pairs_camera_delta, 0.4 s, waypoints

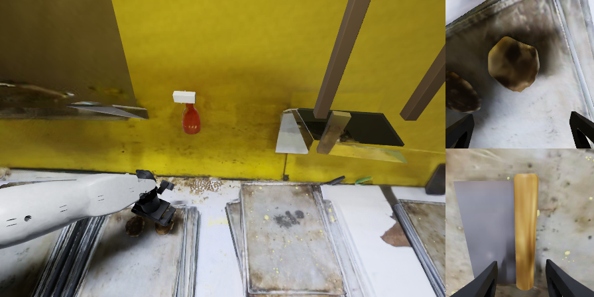R 860 351 721, 2 71 70, -16 -69 71, 44. L -231 248 781, 1 70 71, 91 28 -29, 89. Base. Camera 886, -2 -71 -70

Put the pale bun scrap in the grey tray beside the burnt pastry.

done
